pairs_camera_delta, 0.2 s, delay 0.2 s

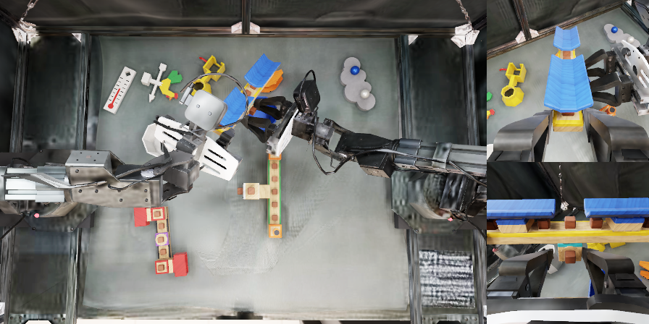R 11 -109 711, -88 -38 28, 47 -69 55, 38. L -42 -65 625, 39 -47 79, 86 50 -12, 31. Camera 864, 1 -10 -100

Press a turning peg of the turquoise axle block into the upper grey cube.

R: position x=+0 y=+2 z=+1 rotation rx=+0.1 ry=+0.0 rz=+0.0 grip=+18 | L: position x=-1 y=+0 z=+2 rotation rx=-0.2 ry=-0.3 rz=-0.2 grip=-13
